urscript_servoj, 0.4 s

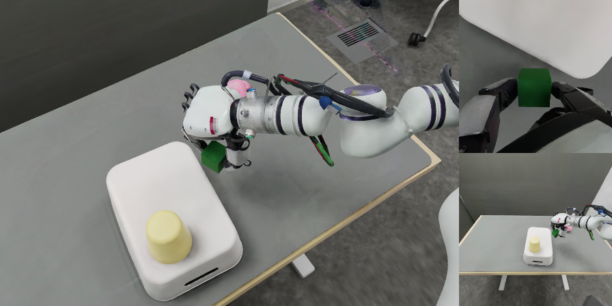R joints 34 -13 -137 124 24 -35 48, 389 -42 144, 2 -4 -100, 100 7 2, 37, tips 31 39 151, 31 103 156, 9 71 89, -3 72 83, -28 76 80. Camera 142 237 751, 32 -42 -85, -79 -61 0
servoj([0.5939, -0.2191, -2.3934, 2.1646, 0.4172, -0.6081, 0.8401])
rq_move(155)
set_thumb([0.031, 0.039, 0.151])
set_index([0.031, 0.103, 0.156])
set_middle([0.009, 0.071, 0.089])
set_ring([-0.003, 0.072, 0.083])
set_little([-0.028, 0.076, 0.080])

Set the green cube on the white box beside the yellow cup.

servoj([0.7876, -0.3426, -2.5034, 2.1653, 0.7124, -0.5923, 0.5389])
rq_move(196)
